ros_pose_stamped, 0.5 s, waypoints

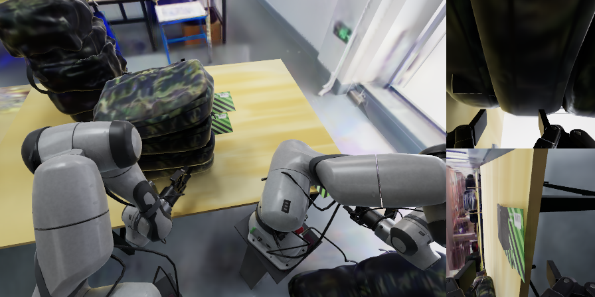R -98 -666 53, 91 -19 -37, -36 8 -93, 88. L 394 -127 146, 45 -89 -1, 1 0 100, 67. Camera -136 54 1000, 50 -36 -79, -58 -81 0
right_pose: {position: {x: -0.0979, y: -0.6664, z: 0.0532}, orientation: {x: -0.522, y: 0.643, z: -0.433, w: 0.356}}
right_gripper: {position: 0.0880}
left_pose: {position: {x: 0.3944, y: -0.1266, z: 0.1458}, orientation: {x: 0.690, y: 0.164, z: 0.160, w: 0.687}}
left_gripper: {position: 0.0671}

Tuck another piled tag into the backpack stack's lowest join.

right_pose: {position: {x: -0.0925, y: -0.6664, z: 0.0456}, orientation: {x: -0.505, y: 0.623, z: -0.463, w: 0.378}}
right_gripper: {position: 0.0484}
left_pose: {position: {x: 0.4010, y: -0.1365, z: 0.1457}, orientation: {x: 0.689, y: 0.164, z: 0.160, w: 0.687}}
left_gripper: {position: 0.0661}
